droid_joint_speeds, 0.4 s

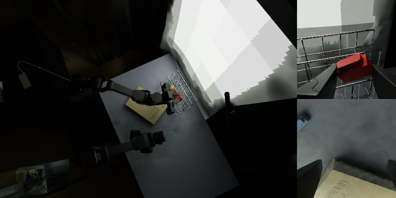R joints -7 92 68 -57 -16 115, 315 -242 93, 16 25 -95, -85 52 0, 68. L joints -39 141 113 12 -24 -7, 577 -130 154, 94 -24 -25, -24 -97 0, 31. Camera 293 -323 1193, 11 24 -96, 91 -42 -1

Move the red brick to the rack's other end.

[0.00, 0.00, 0.00, 0.00, 0.00, 0.00, 0.20, 0.02, 0.09, 0.10, 0.02, 0.00, 0.03, 1.00]
